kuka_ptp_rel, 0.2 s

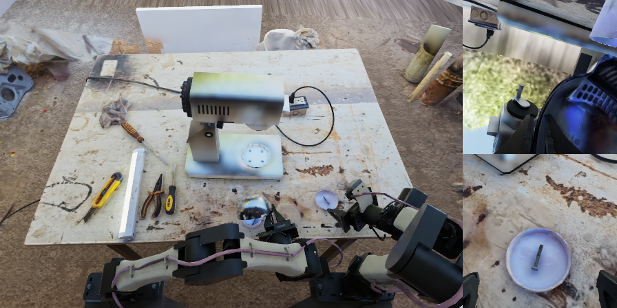R joints -38 78 20 -16 -53 -71, 234 -324 58, 62 53 -58, 64 -77 0, 87. L joints -86 147 110 -80 -80 47, 197 -103 99, 98 15 -15, -19 94 -27, 7. Camera -107 -3 856, 55 2 -84, 0 -100 -2

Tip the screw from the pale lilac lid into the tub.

R: GRIP(86.7)
L: PTP_REL {A1 -0.10, A2 -0.46, A3 -0.66, A4 1.10, A5 -0.08, A6 1.26}
L: GRIP(0.0)
